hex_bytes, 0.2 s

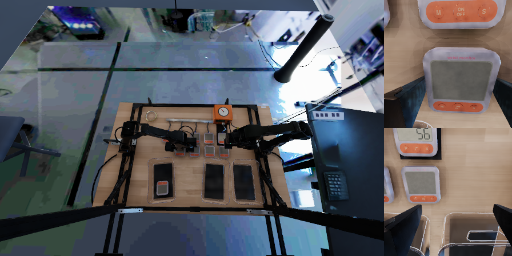R 289 890 262, 1 100 0, 100 -1 -2, 79. L -74 989 272, -2 100 0, 100 2 -3, 70. Camera 1013, 1 91 41, 100 -1 0

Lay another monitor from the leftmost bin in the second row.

8008008008008008000028028027E58097F98064D3
